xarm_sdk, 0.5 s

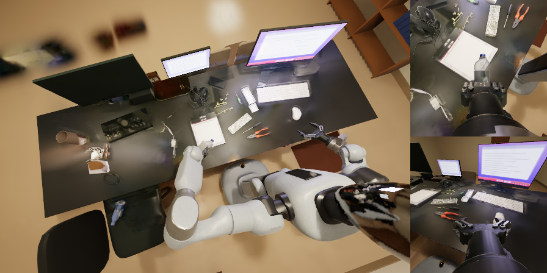R 302 -337 147, 79 22 -57, 28 -96 1, 102. L 356 375 83, 14 -22 -96, -85 -53 0, 52. Camera 251 395 1112, 19 -6 -98, -30 -96 0
right.set_servo_cartesian([302.4, -337.1, 147.2, 179.3, -55.1, 16.7])
right.set_gripper_position(850)
left.set_servo_cartesian([355.8, 375.5, 82.9, -179.8, -15.3, -58.0])
left.set_gripper_position(436)

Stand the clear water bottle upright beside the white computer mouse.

left.set_servo_cartesian([315.4, 304.1, 81.1, -179.9, -16.1, -77.2])
left.set_gripper_position(99)
